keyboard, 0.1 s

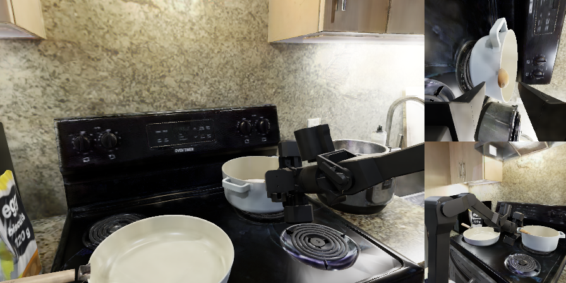R 168 278 635, -24 41 88, -3 -91 42, 47. Camera 417, -1 26 97, 100 2 0

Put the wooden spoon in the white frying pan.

> f1 w4 x5
